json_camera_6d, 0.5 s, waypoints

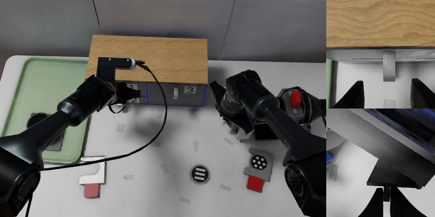R 177 19 927, 0 31 95, 56 79 -26, 6. L -140 -46 929, 2 -5 100, 100 4 -2, 40. Camera 956, 0 -45 -90
{"right": {"position": [0.177, 0.019, 0.927], "rotation": [0.831, -0.528, 0.176, 0.556, 0.790, -0.258], "gripper": 0.006}, "left": {"position": [-0.140, -0.046, 0.929], "rotation": [0.038, -0.998, -0.056, 0.999, 0.039, -0.018], "gripper": 0.040}}

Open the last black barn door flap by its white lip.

{"right": {"position": [0.181, 0.040, 0.917], "rotation": [0.160, -0.931, 0.329, 0.987, 0.148, -0.062], "gripper": 0.000}, "left": {"position": [-0.140, -0.046, 0.929], "rotation": [0.038, -0.998, -0.057, 0.999, 0.039, -0.018], "gripper": 0.040}}
